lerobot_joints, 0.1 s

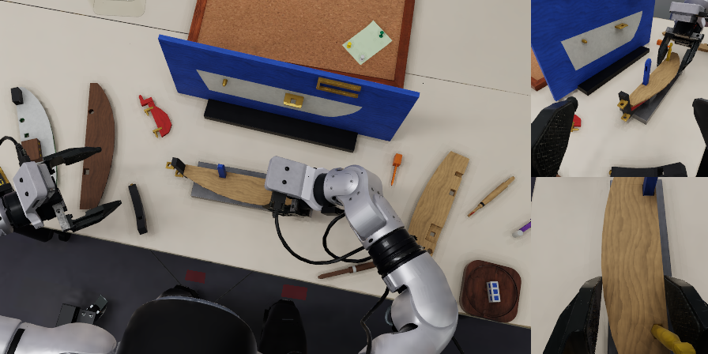R joints -60 -45 56 10 32 22 55, 296 -21 55, -1 72 -70, 100 1 0, 43. L joints -31 104 -82 -3 -93 -53 -51, 244 216 160, 59 -78 -21, -80 -60 0, 81. Camera 82 -54 940, 26 5 -96, 20 -98 0
{"right_j1.pos": -60.4, "right_j2.pos": -44.9, "right_j3.pos": 56.2, "right_j4.pos": 9.9, "right_j5.pos": 31.8, "right_j6.pos": 21.7, "right_j7.pos": 54.6, "right_grip.pos": 53, "left_j1.pos": -30.5, "left_j2.pos": 103.9, "left_j3.pos": -81.5, "left_j4.pos": -3.2, "left_j5.pos": -93.2, "left_j6.pos": -53.0, "left_j7.pos": -51.4, "left_grip.pos": 99}

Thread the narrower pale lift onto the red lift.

{"right_j1.pos": -60.4, "right_j2.pos": -44.9, "right_j3.pos": 56.2, "right_j4.pos": 9.9, "right_j5.pos": 31.7, "right_j6.pos": 21.6, "right_j7.pos": 54.6, "right_grip.pos": 3, "left_j1.pos": -30.5, "left_j2.pos": 103.9, "left_j3.pos": -81.5, "left_j4.pos": -3.2, "left_j5.pos": -93.2, "left_j6.pos": -53.0, "left_j7.pos": -51.4, "left_grip.pos": 100}
